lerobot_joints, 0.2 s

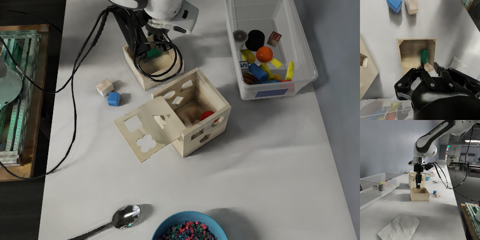R joints 1 6 -7 -126 21 121 -42, 503 21 95, -13 32 -94, -39 85 34, 38. Camera 533 -614 842, 3 45 -89, 100 -7 0
{"j1.pos": 1.5, "j2.pos": 5.8, "j3.pos": -6.5, "j4.pos": -125.8, "j5.pos": 21.4, "j6.pos": 121.2, "j7.pos": -41.7, "grip.pos": 44}

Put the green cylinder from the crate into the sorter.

{"j1.pos": 1.7, "j2.pos": 5.2, "j3.pos": -6.7, "j4.pos": -126.4, "j5.pos": 21.0, "j6.pos": 120.6, "j7.pos": -40.2, "grip.pos": 43}
